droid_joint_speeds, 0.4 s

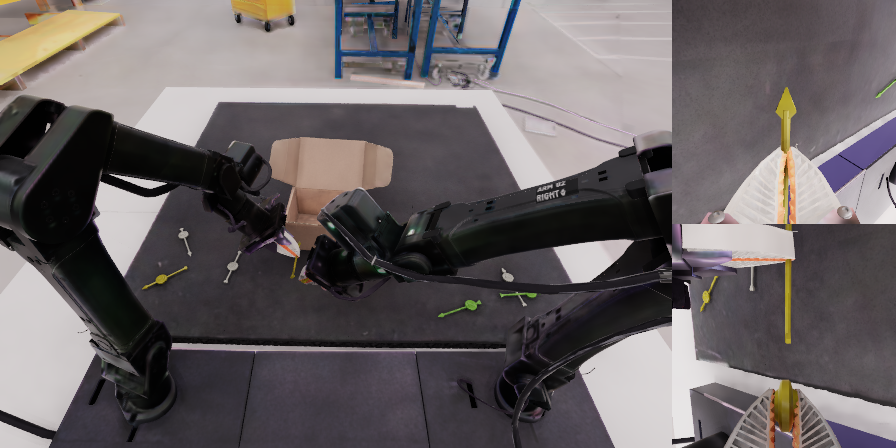R joints 70 78 38 -4 2 76, 160 47 140, 34 63 -70, -7 -72 -69, 9. L joints -20 91 49 -32 38 -25, 249 81 105, -3 -66 -75, -1 -75 66, 2. Camera -220 2 629, 72 0 -69, 0 -100 0

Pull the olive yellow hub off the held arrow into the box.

[-0.42, 0.40, 0.55, -0.46, -0.11, -0.41, 1.00, -0.09, -0.02, 0.02, -0.15, -0.35, -0.01, 1.00]
